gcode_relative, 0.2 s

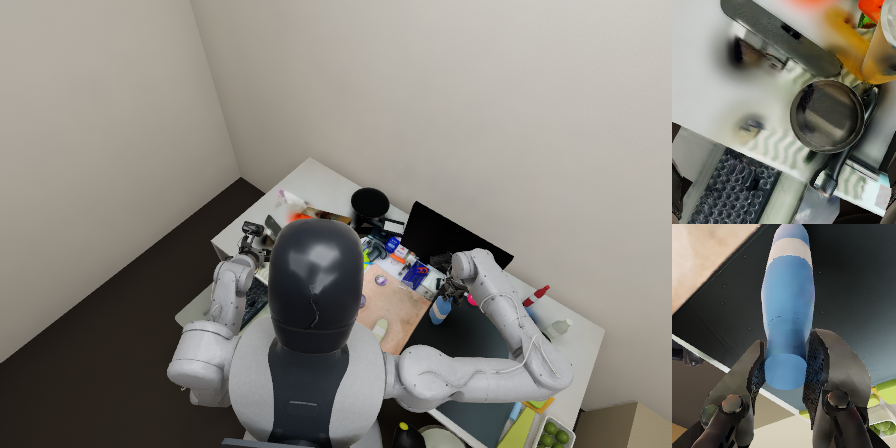R 335 -426 208, -1 1 -100, 28 -96 -1, 24. L 459 241 231, 80 -12 -58, -16 -99 -2, 121. Camera -171 -49 1332, 57 3 -82, 9 -100 3

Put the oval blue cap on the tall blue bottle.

T1 G91 G1 X1.4 Y-24.9 Z-0.5 A-0.2 B0.2 C1.7 S0.0
